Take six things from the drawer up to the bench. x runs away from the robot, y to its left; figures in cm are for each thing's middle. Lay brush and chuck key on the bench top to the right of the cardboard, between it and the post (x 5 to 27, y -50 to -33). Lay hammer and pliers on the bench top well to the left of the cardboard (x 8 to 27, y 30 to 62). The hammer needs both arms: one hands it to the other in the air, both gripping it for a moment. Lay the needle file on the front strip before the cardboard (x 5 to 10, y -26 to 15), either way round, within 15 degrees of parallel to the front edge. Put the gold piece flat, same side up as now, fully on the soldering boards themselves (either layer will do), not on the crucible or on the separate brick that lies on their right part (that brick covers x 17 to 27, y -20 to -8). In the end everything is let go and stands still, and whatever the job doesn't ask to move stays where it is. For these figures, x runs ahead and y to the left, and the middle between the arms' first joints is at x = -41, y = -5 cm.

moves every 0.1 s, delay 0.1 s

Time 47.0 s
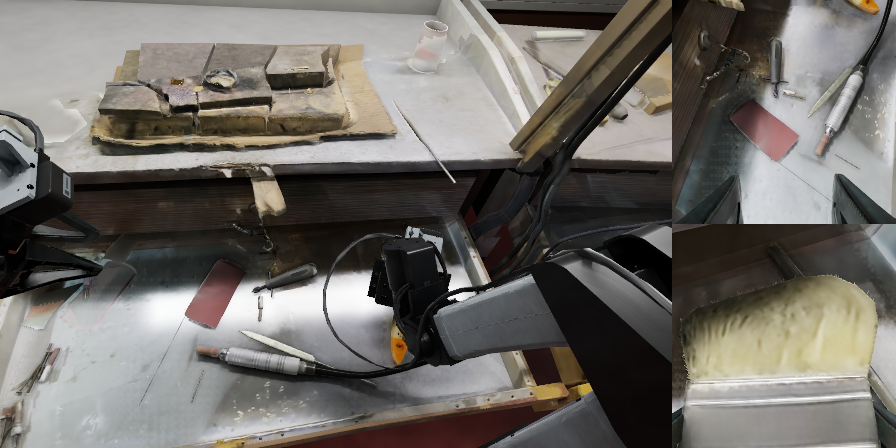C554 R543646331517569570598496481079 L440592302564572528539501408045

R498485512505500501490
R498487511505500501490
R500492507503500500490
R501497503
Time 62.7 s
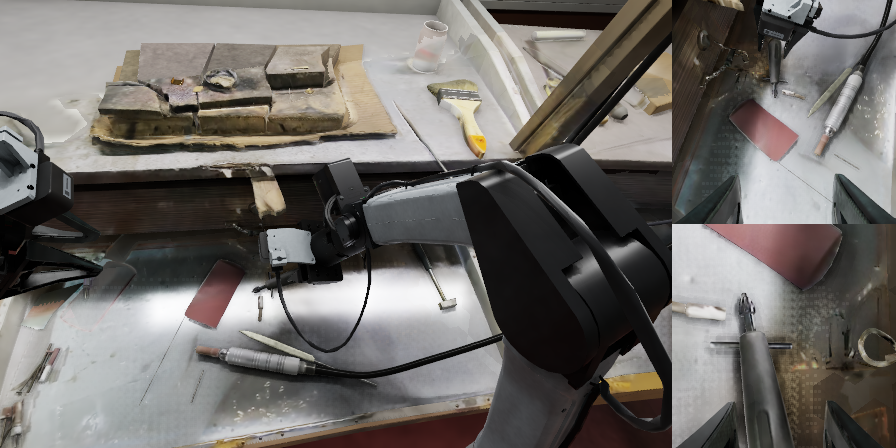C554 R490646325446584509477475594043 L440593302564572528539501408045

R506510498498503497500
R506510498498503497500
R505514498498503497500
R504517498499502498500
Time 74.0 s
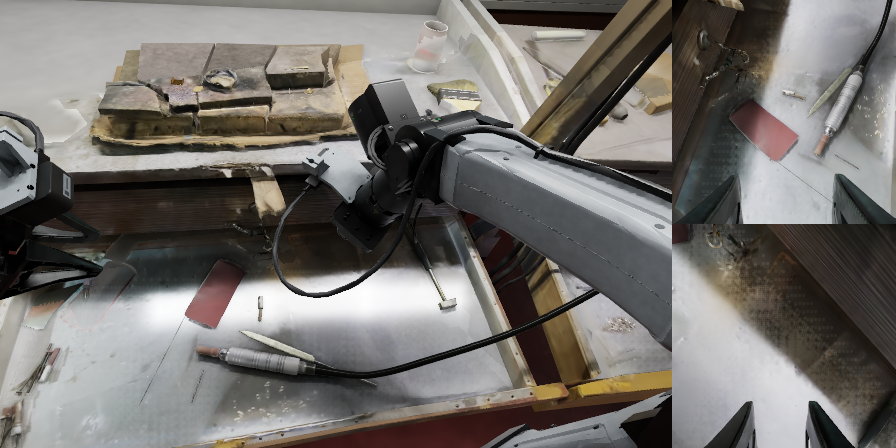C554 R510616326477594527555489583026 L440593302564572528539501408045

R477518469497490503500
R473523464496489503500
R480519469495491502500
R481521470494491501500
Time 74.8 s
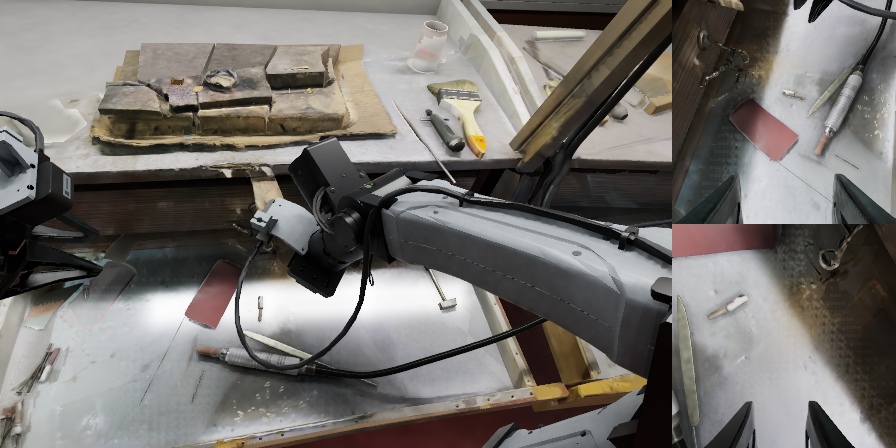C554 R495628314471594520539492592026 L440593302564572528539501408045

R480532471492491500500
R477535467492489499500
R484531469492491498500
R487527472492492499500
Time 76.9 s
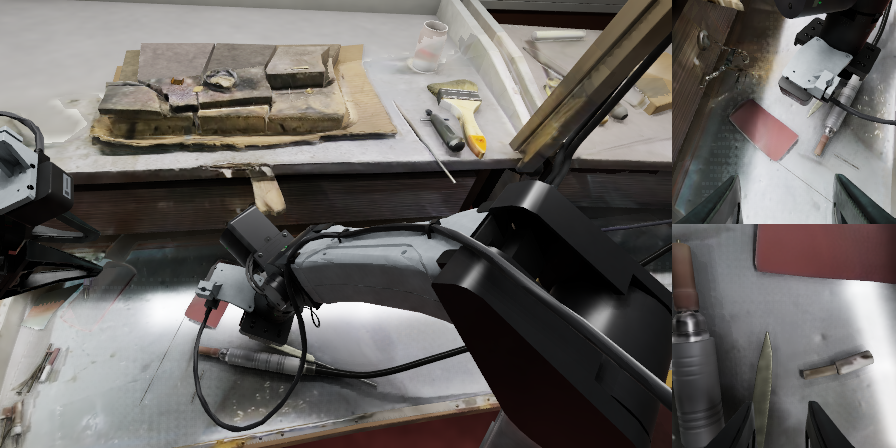C554 R479647300471596506519500598026 L440593302564572528539501408045

R501503492497498500500
R502503494
R503503495
R504503496
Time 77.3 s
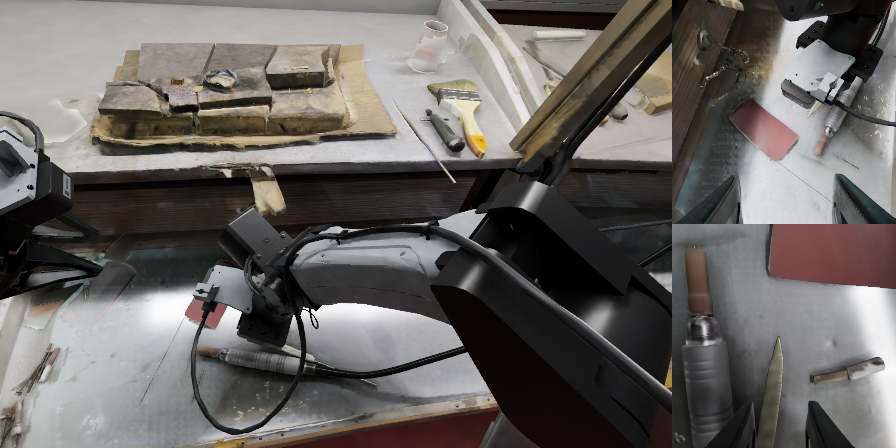C554 R478647299470595504518502598026 L440593302564572528539501408045

R503503497
R502502499
hold
hold
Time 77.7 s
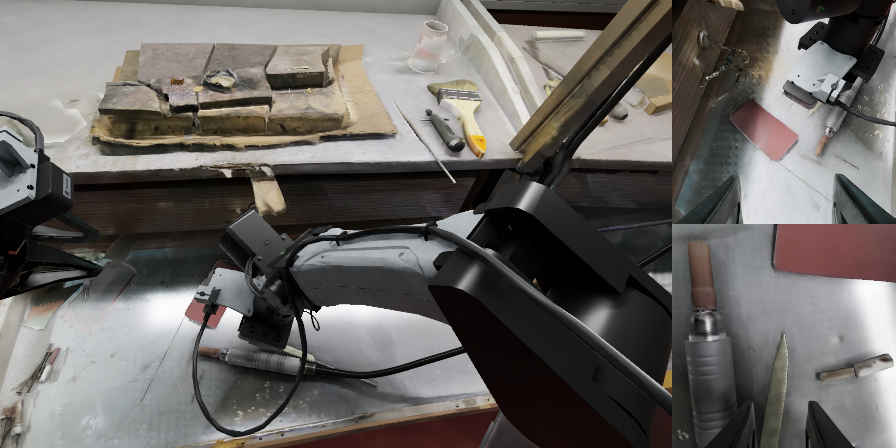C554 R479648298470595502518503598026 L440593302564572528539501408045

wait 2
R500503500501501500500
R500506500
R499507501
R497507503502502500500
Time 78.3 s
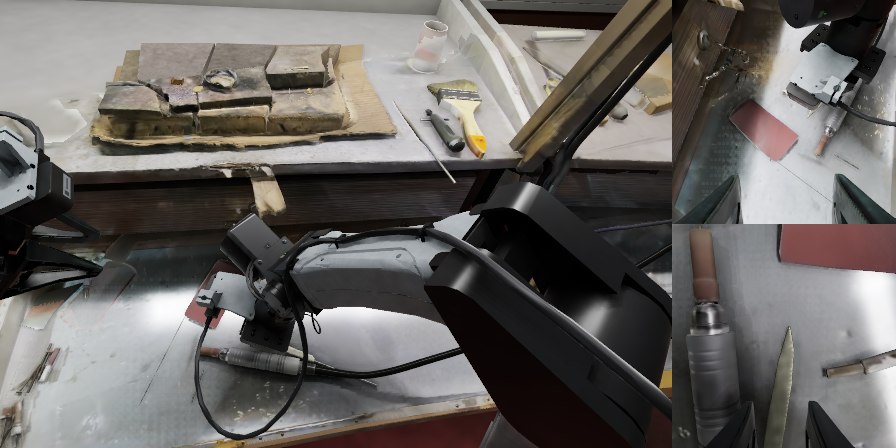C554 R480649297471596502517504598026 L440593302564572528539501408045

R496507503503503500500
R497508503503504500500
R498506504503505500500
R499506505503505500500
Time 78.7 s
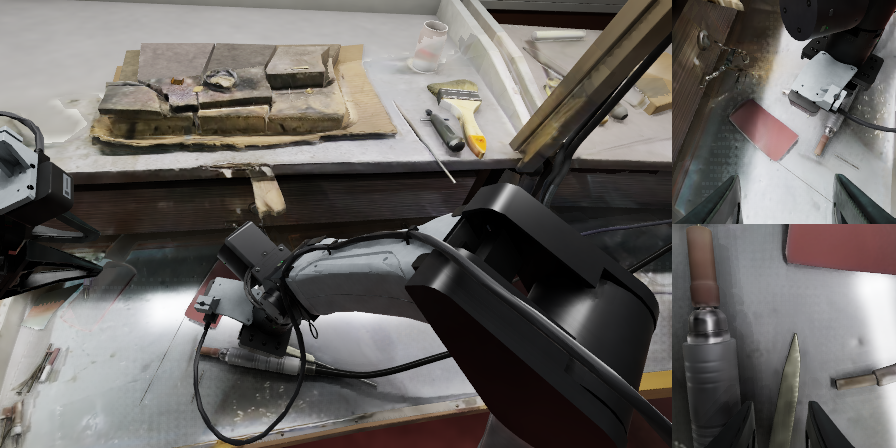C554 R479652296471596502517503598026 L440593302564572528539501408045

R498507506503505500500
R499508505503505499500
R499507505503505499500
R499503505503504500500
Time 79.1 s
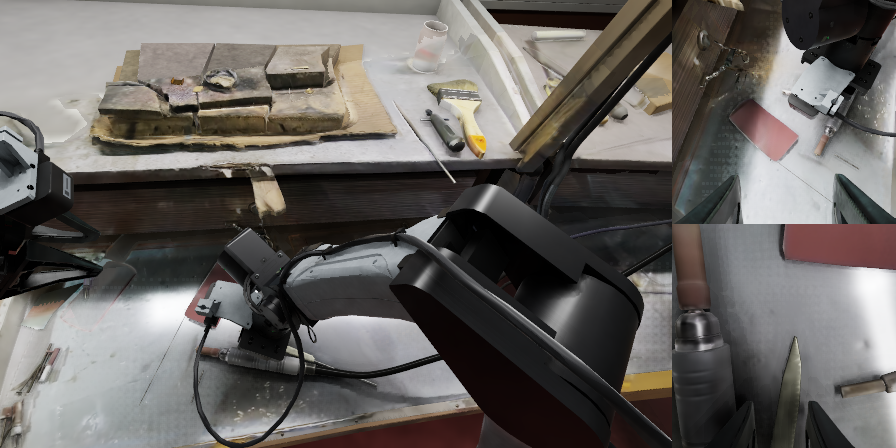C554 R479655296471596503519502598026 L440593302564572528539501408045

R499500506503504500500
R499499506502504500500
R499499506502503500500
R498499506502503500500
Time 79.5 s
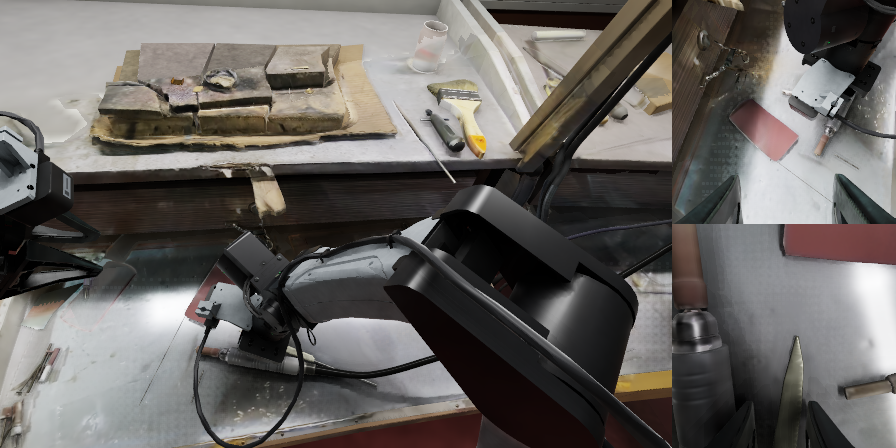C554 R479655296472596504520502598026 L440593302564572528539501408045

R498499506502503501500
R498501505
R499503503
R501505501
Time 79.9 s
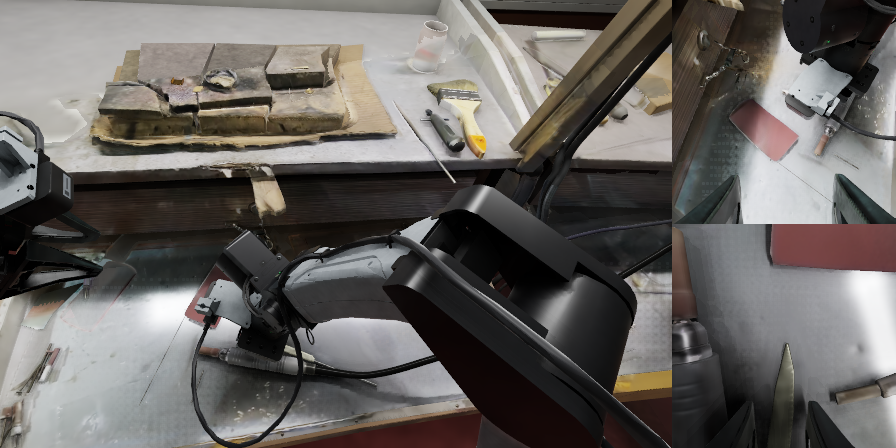C554 R478655298471595506522500598026 L440593302564572528539501408045

R502507500
R502507499
R502508499
R502508499
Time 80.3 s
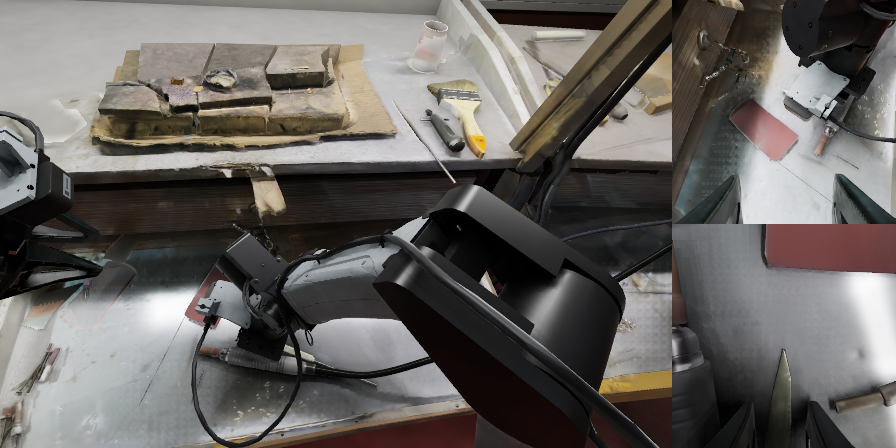C554 R477657298471595507522500597026 L440593302564572528539501408045

R502508499
R500500500500500500500
R500500500
hold
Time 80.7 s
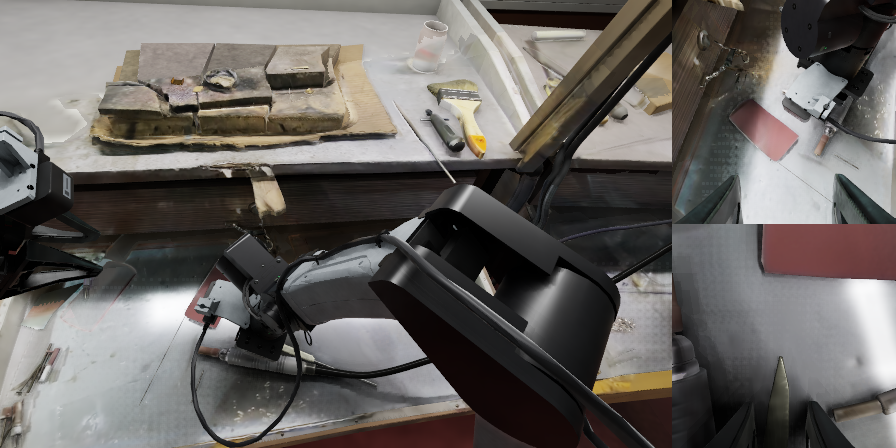C554 R477657299470595507523500597026 L440593302564572528539501408045

hold
R500500500500500500474
R500500500500500500474
R501500500500500500491
R500500500500500500492
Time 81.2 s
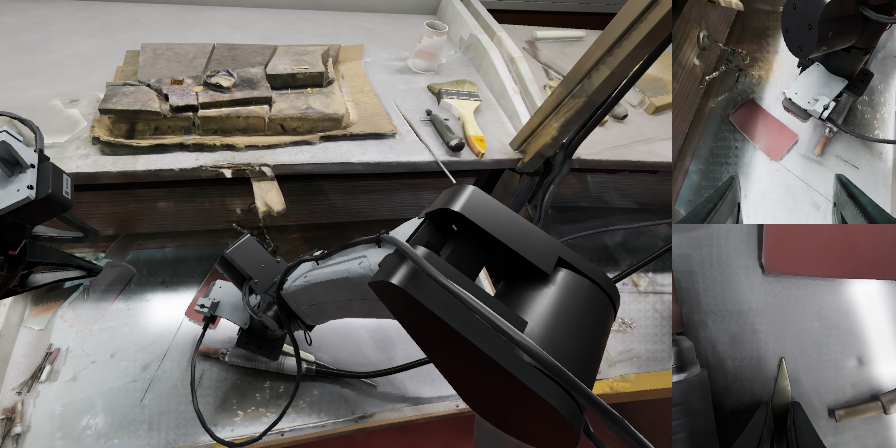C554 R477657298470595507523500597010 L440593302564572528539501408045

R500500500500500500492
R502495501501498500492
R503491502501497500492
R505481505502494501492
R506471508504492502492
R504459514506490503492
R500451519508490505492
R494458518508492507492
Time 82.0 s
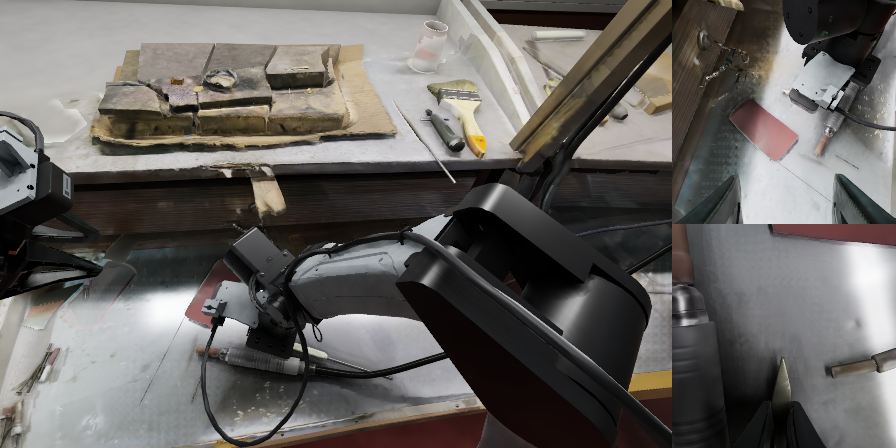C554 R482653298474597505517500598010 L440593302564572528539501408045

R490469514507494507492
R492480509504496505492
R493483507503497505492
R493483508503497505492
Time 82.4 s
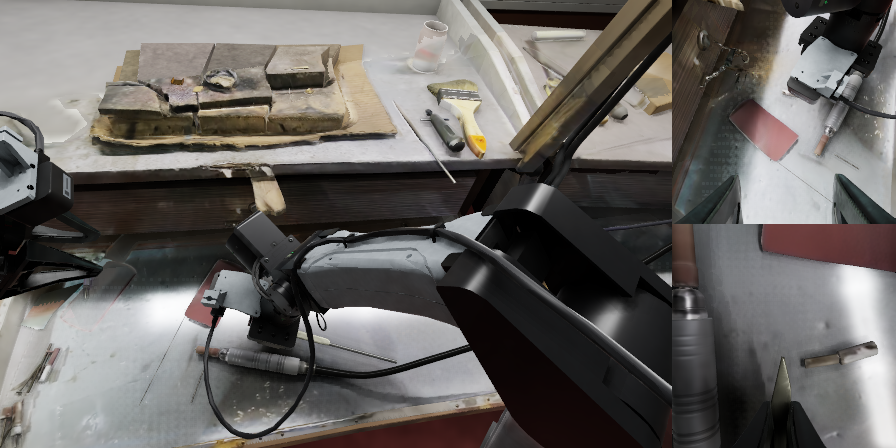C554 R482649300472596507513497599010 L440593302564572528539501408045

R493483507503498505492
R493484506502498505492
R495488503501499504492
R497495501
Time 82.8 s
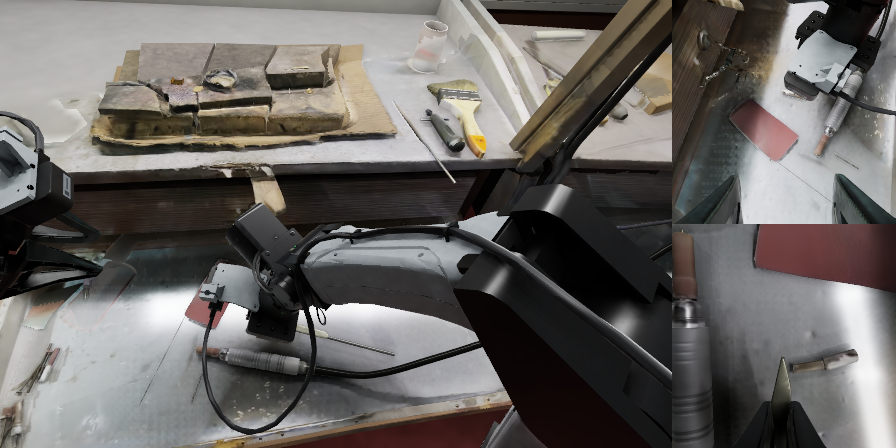C554 R480645302469595509512495599010 L440593302564572528539501408045

hold
hold
hold
hold
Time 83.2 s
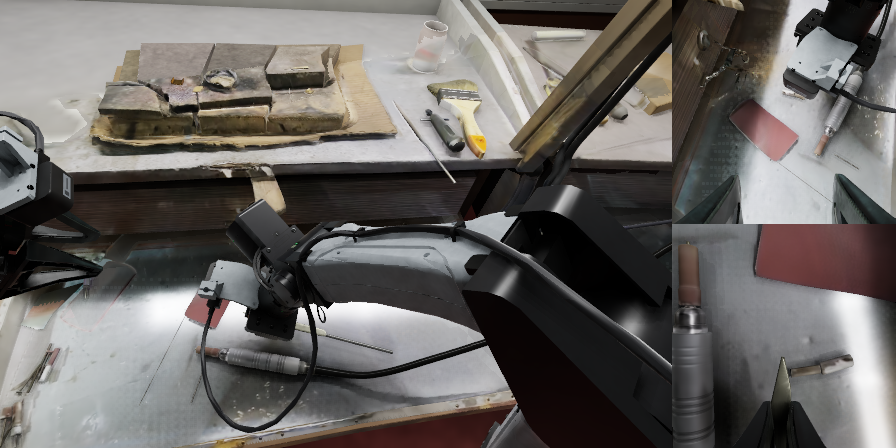C554 R480644302468594509511495599010 L440593302564572528539501408045

R502488503501499498492
R503475506502498498492
R502455514506496499492
R501442520509494499492
R502437523510493498492
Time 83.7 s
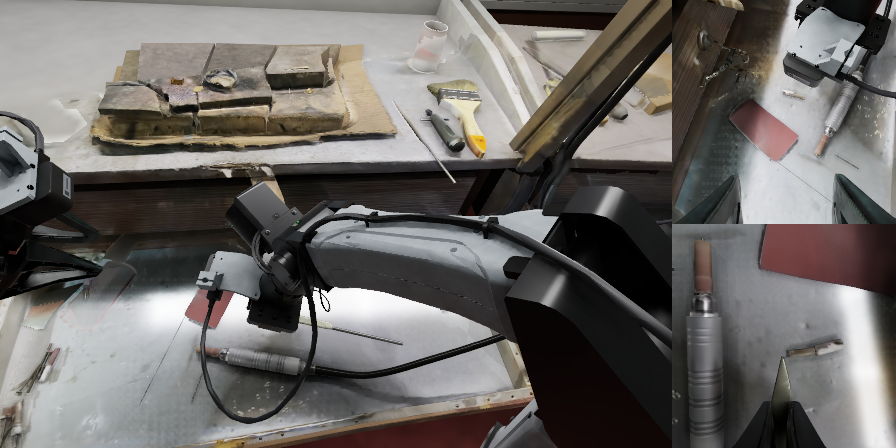C554 R482635302471595506509496600010 L440593302564572528539501408045

R503438524511493497492
R505440525511492497492
R506441526511491496492
R507442530512490496492
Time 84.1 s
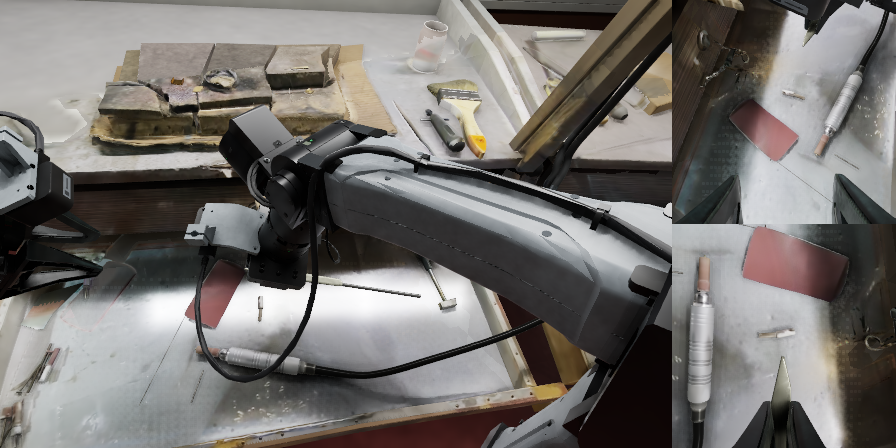C554 R483614308473596510501490599010 L440593302564572528539501408045

R506444533512490496492
R506454541512489496492
R505465547511488495492
R505485549508487494492
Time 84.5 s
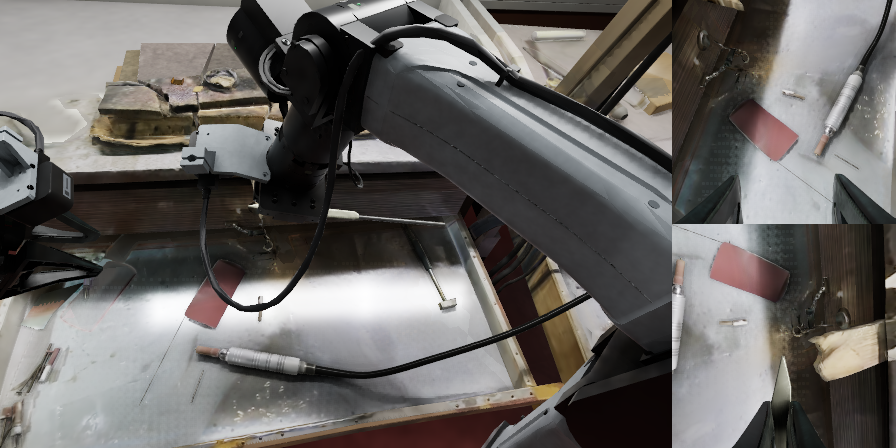C554 R485590319470593520493477597010 L440593302564572528539501408045

R503496548506486495492
R502503544504487496492
R499514542502486498492
R497523540500486499492
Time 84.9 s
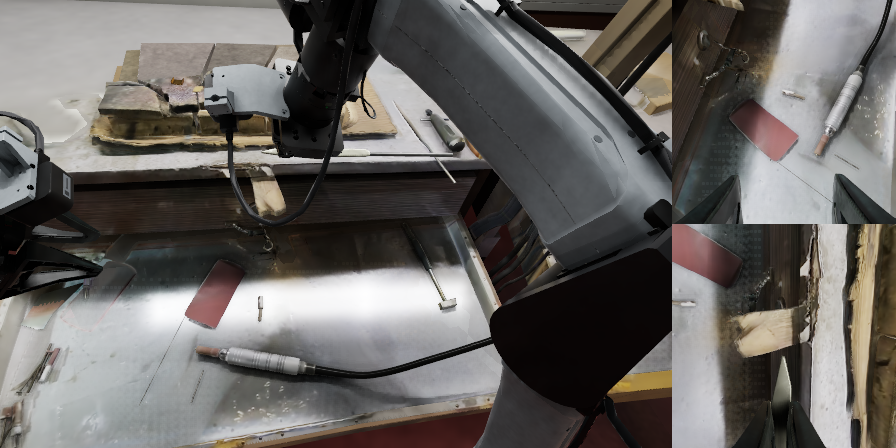C554 R488584334470592525482469593010 L440593302564572528539501408045

R497529536498487499492
R496527524497489499492
R494528515496491500492
R493528510496492500492
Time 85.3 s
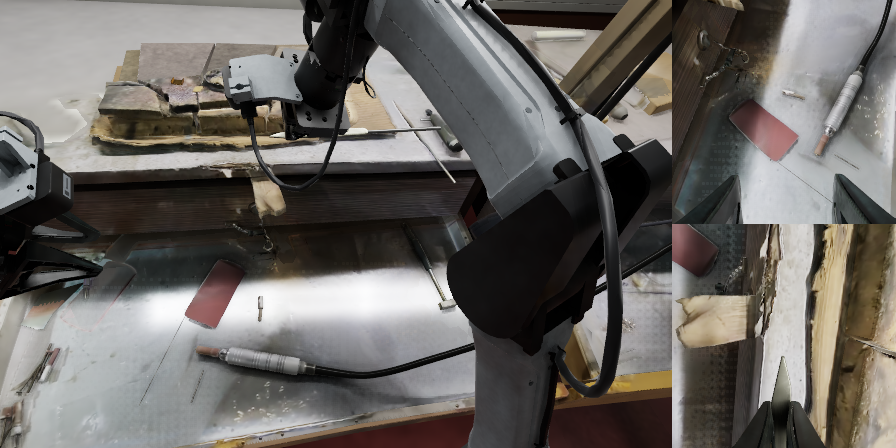C554 R489588345467592523473468591010 L440593302564572528539501408045

R493529511496494500492
R494530512496495500492
R494528511496496500492
R495525510496497500492
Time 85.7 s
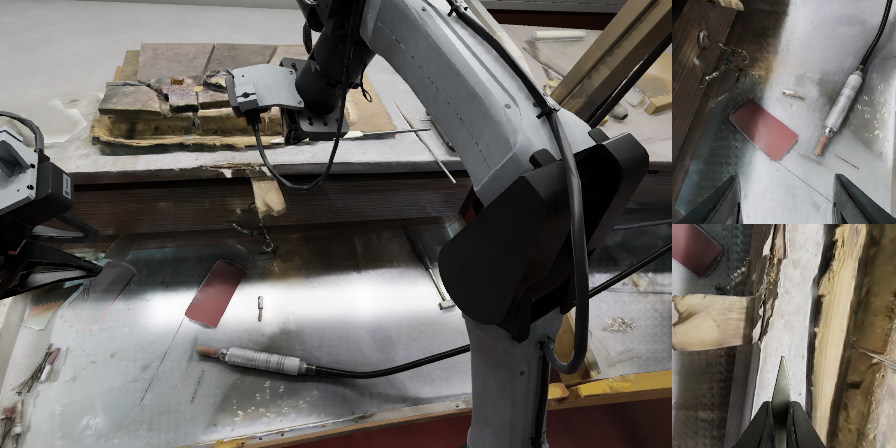C554 R489592347465592519468470590010 L440593302564572528539501408045

R494524509497497500492
R495523509497498500492
R495524509497498500492
R496525508496498499492
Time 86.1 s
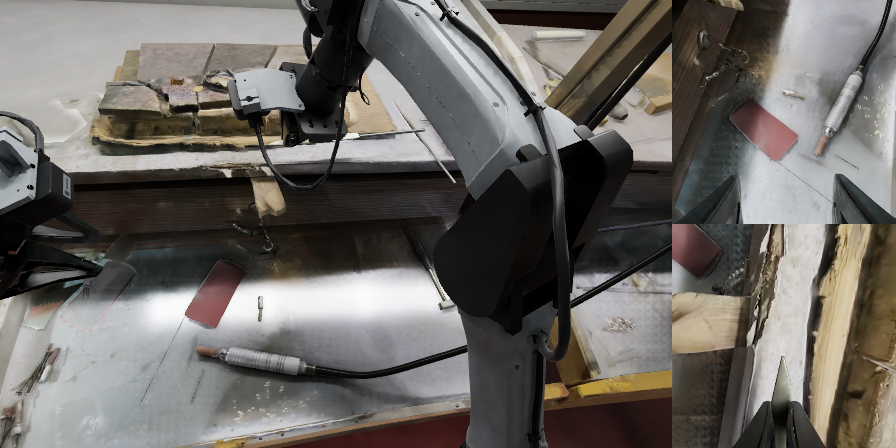C554 R488594348464592517466470589010 L440593302564572528539501408045

R496523507496499499492
R496520506497499499492
R497517504
R497516504
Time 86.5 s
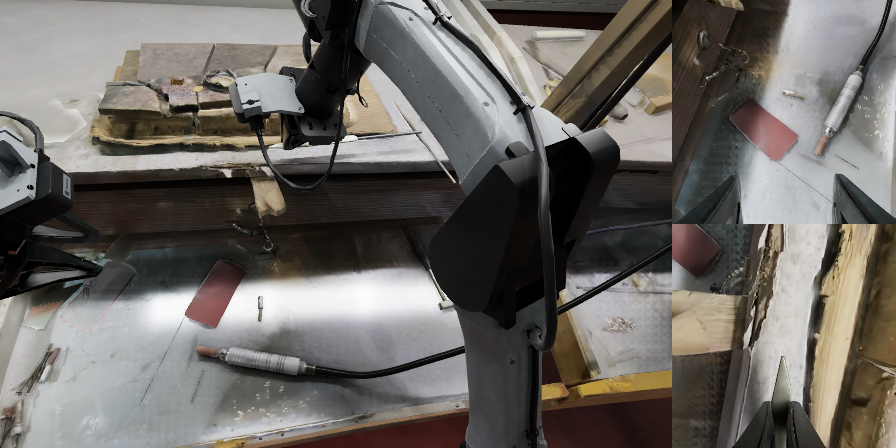C554 R488596349463592516465471589010 L440593302564572528539501408045

R497516504
R497516504
R498515504
R499511502
R499505501
hold
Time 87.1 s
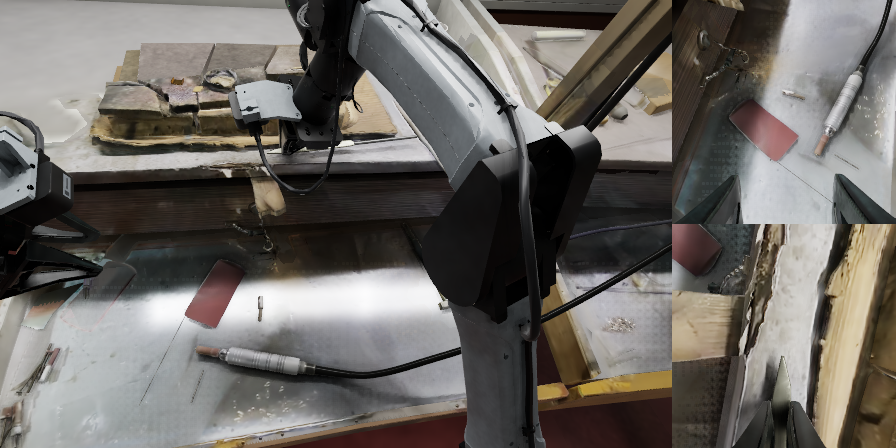C554 R487600350464592514465473590010 L440593302564572528539501408045

hold
hold
R500501500499500500514
R500501500499500500513
R500501500500500500509
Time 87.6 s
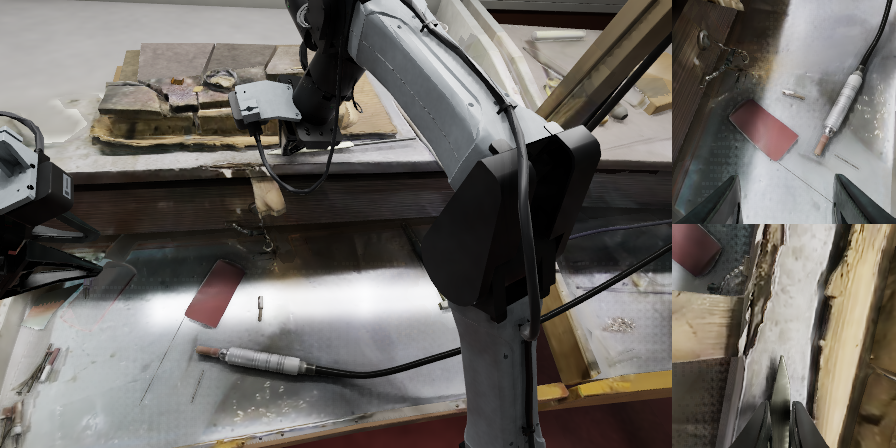C554 R487600350464592514465473590017 L440593302564572528539501408045

hold
R501498499
R501498499
R502487498500501501500
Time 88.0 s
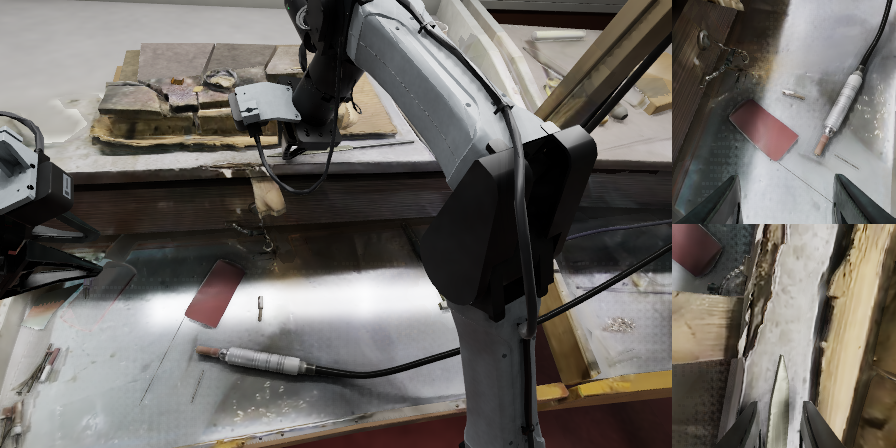C554 R487601350464592513465474590021 L440593302564572528539501408045

R503476497501502502500
R513472490502508504500
R522477482501514505500
R524480478500515504500
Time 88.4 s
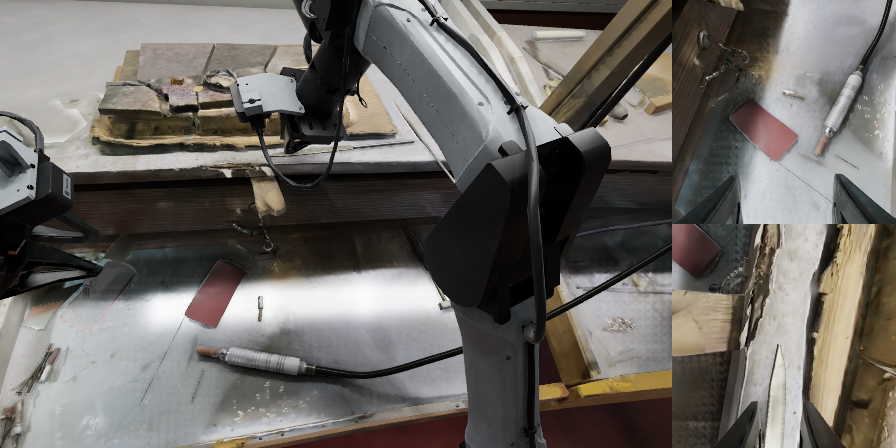C554 R489598349463592515468473591021 L440593302564572528539501408045

R526482476501518505500
R527494474501520505500
R528504474498519503500
R530508474498521503505
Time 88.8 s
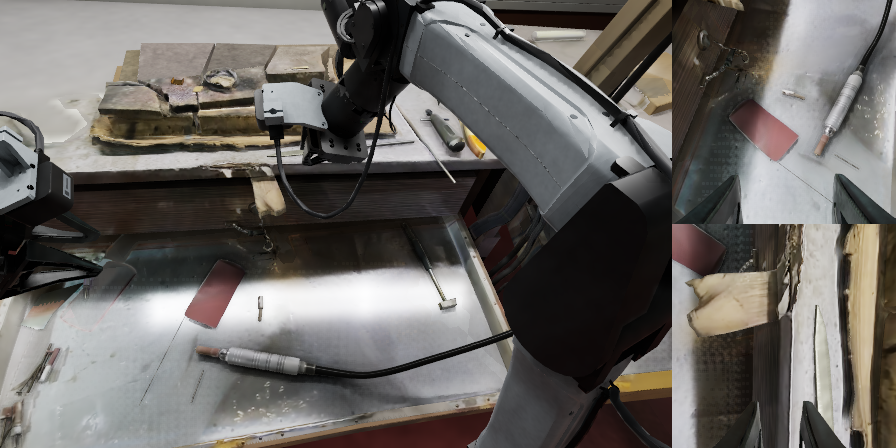C554 R496596342461590521483470594021 L440593302564572528539501408045

R531511476499522503505
R531511475498521502500
R531511477499521502500
R531514478500522502500
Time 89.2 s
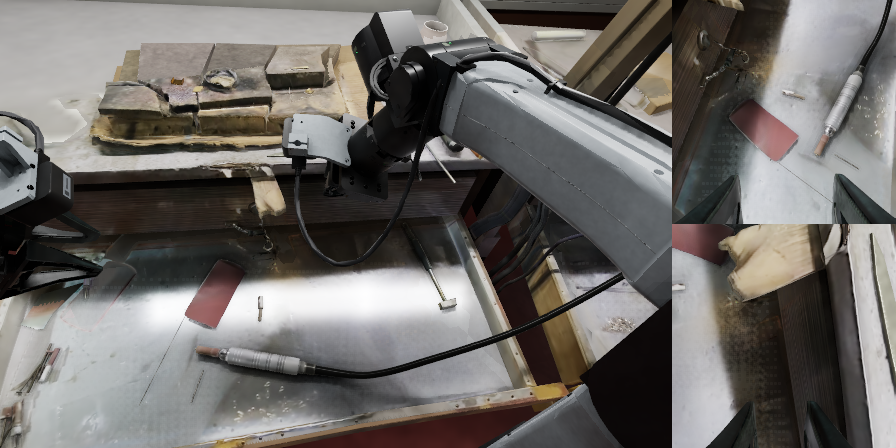C554 R504601334462589527501472596025 L440593302564572528539501408045

R530515478499521502500
R531516479499522502508
R532518480499523502508
R531518481499522502500
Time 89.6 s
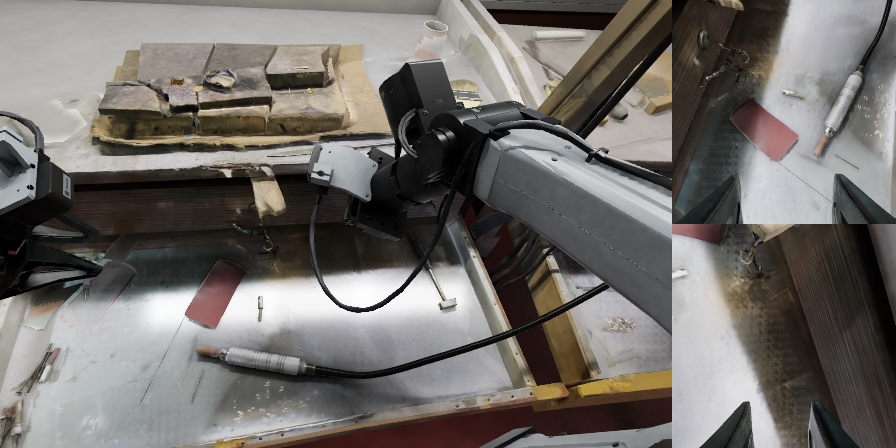C554 R512608327465588533520473594031 L440593302564572528539501408045

R532519483499522502500
R534521484499523503500
R531519485498521502500
R532521489498521503500
